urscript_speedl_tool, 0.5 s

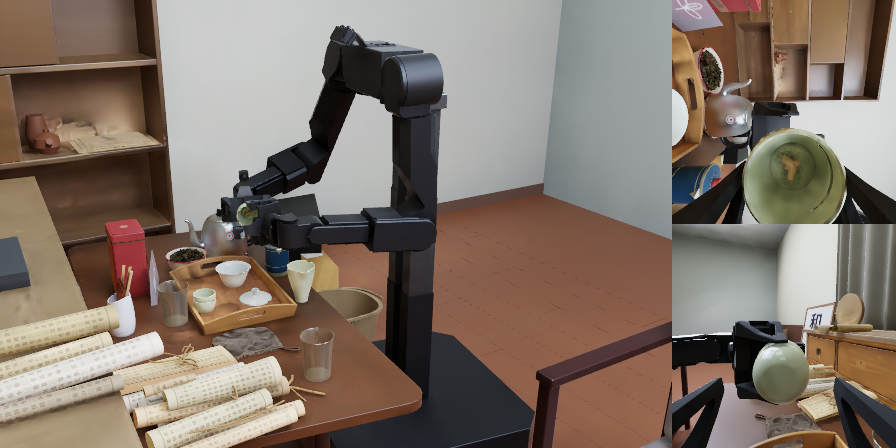R -232 588 1738, 17 -34 -92, -98 0 -19, 87. L -218 589 1681, -64 1 77, -1 -100 0, 63. Base. Camera 838, 0 34 94, 100 0 0

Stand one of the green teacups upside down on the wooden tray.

speedl(in_tool([-0.023, -0.003, 0.041, -0.01, 0.01, 0.01]), a=5) # right
rq_move(30) # right
speedl(in_tool([0.005, 0.007, 0.000, -0.04, 0.03, -0.01]), a=5) # left
rq_move(132) # left
set_base([0.000, 0.000, 0.000])
